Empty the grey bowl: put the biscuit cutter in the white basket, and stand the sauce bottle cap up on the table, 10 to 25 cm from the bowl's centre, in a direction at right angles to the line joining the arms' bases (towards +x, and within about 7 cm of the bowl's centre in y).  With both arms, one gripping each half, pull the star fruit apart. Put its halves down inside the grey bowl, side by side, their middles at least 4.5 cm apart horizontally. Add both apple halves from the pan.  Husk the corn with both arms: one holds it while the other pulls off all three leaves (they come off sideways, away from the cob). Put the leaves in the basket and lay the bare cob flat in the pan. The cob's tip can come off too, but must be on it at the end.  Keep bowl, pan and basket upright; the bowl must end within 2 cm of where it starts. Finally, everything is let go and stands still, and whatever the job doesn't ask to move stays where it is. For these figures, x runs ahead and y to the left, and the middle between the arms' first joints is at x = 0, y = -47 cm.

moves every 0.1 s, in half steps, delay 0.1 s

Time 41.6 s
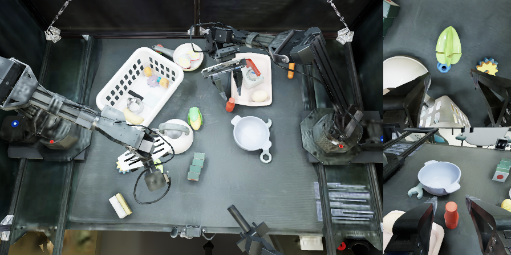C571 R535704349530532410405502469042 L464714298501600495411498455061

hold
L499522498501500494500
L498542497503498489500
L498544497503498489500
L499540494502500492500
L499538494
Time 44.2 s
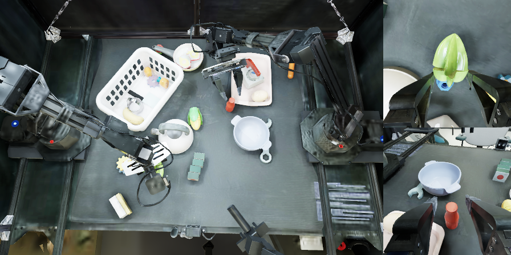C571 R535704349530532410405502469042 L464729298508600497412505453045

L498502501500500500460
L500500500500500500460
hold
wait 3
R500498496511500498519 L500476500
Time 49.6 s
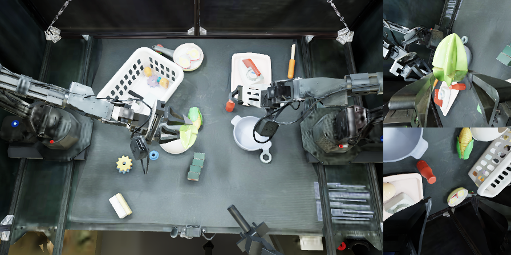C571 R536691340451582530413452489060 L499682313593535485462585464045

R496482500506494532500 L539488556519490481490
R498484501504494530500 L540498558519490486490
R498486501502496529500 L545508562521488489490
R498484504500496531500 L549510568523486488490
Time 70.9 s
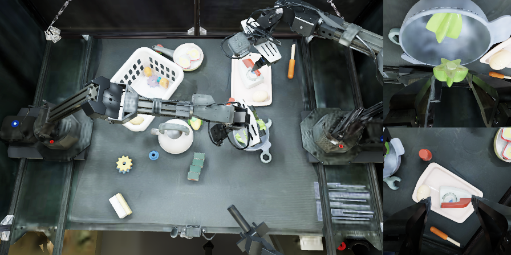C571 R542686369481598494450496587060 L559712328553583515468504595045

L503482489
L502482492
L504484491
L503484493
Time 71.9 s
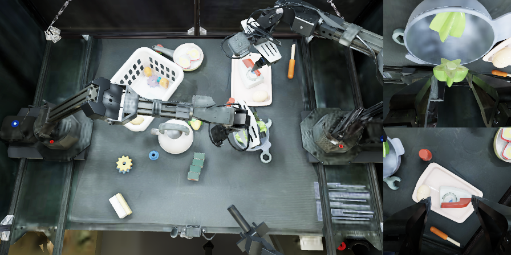C571 R542686369480598494450496587060 L560711326554583515470503595045

L500494500
L500494500
hold
hold
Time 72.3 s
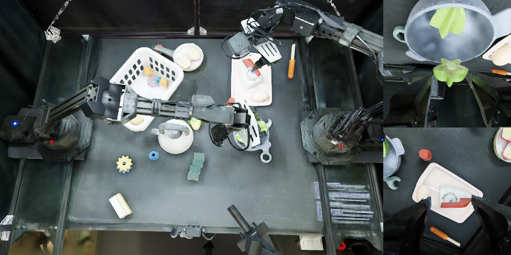C571 R542686369480598494450496587060 L560710326555582515470503595045

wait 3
L502524499500500504490
L503542498499500506490
L503544498500500507490
L499560498498500508490
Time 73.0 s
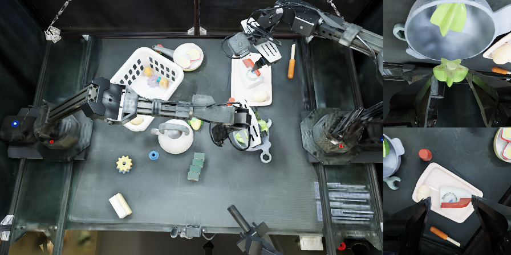C571 R542686369480598494450496587060 L560709326555582515470503595045

L499562498500500507490
L501560497
L497558499500500507490
L496550500
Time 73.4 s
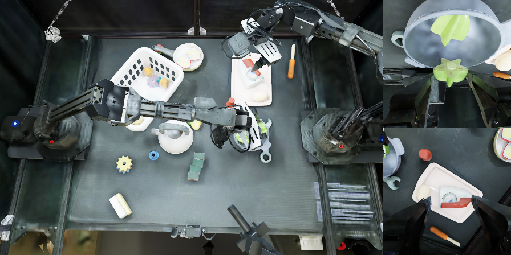C571 R542686369480598494450496587060 L561714326554583514470503595045

L494550499
L494552501
L493560500500500507490
L489562502500500507490
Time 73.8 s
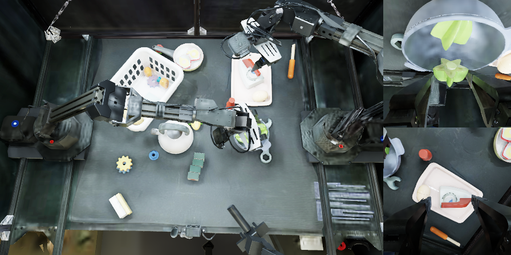C571 R542686369480598494450496587060 L562716326555583514470503595045

L490554504500498507490
L490548504500498507490
L491542501500498507490
L492540502500498507490
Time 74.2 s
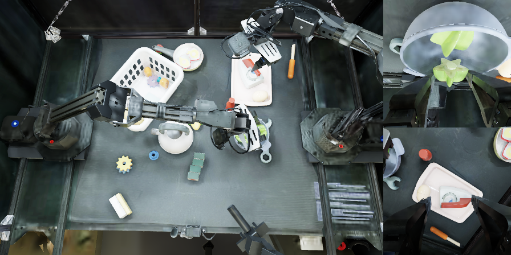C571 R542686369480598494450496587060 L562718326555583514471503596045

L490542499500500507490
L491542501500500507490
L494528501
L497520502499498503514
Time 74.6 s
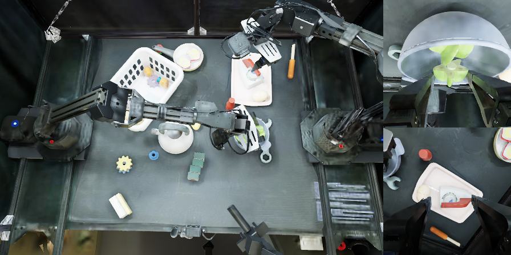C571 R542686369480598494450496587060 L561721326553584514470503595045

L496510500499500503506
L497506499500500500505
hold
hold
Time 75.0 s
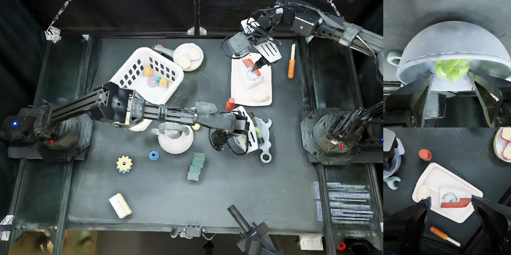C571 R542686369480598494450496587060 L560724326552584514470503595051

L502496499
hold
L501496502
L502494499
hold
L501494502
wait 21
R479516515 L493474500
R457530529 L485452495
R460526527 L487458494
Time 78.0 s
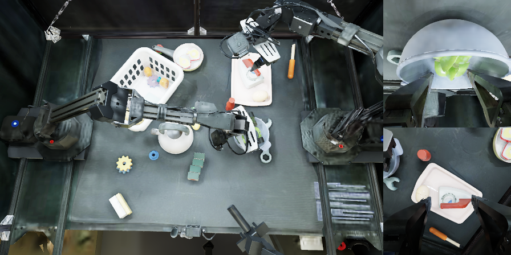C571 R542686370480598494451496587060 L560723326552584514470503595051

R454528528 L487468494
R447532532 L486474492
R435538535 L484472493
R447528525 L489476493
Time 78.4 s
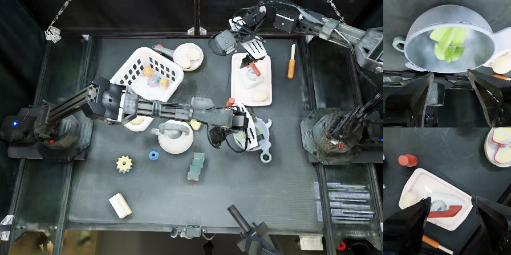C571 R533693377481598494451496587060 L558714326553584514469503595051

R446528524 L494492494
R441530529 L495506496
R433536536 L495508496
R446526524 L497508495
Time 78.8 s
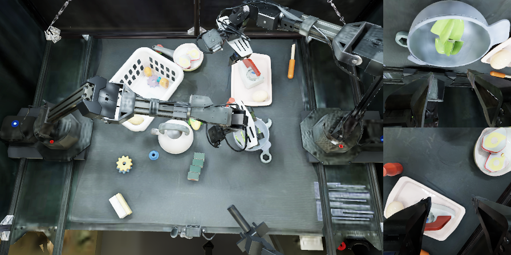C571 R525699383481598494451496587060 L557711326553584514469503595051

R446526524 L497506495
R441528529 L497508495
R432536535 L498506497
R449524524 L498504501
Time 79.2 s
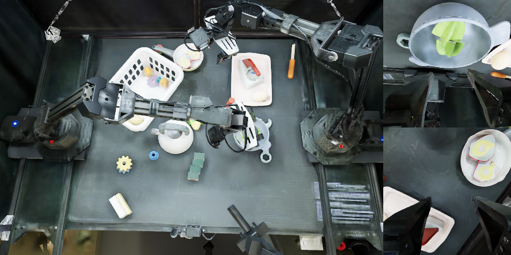C571 R516705389481598494451496587060 L557711325553584514470503595051

R449524524
R446526524
R446524524
R452518518
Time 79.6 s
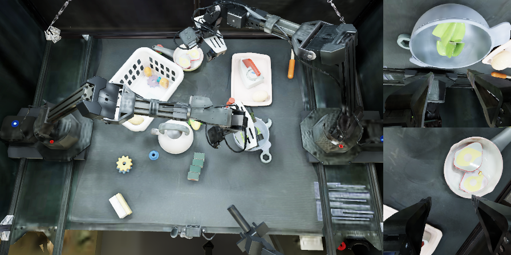C571 R508711395481598493451496587060 L557711325553584514470503595051

R463510513
R470506509
R474502507
R475502506
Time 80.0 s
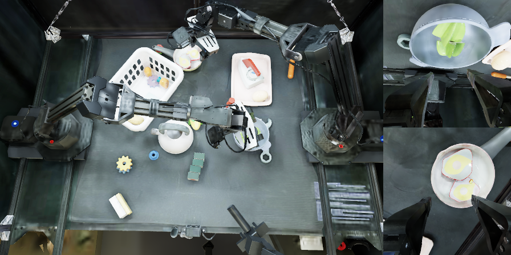C571 R502715398481598493451497587060 L557711325552584514470503595051

R476500503
R478498502
R478498502
R479496501
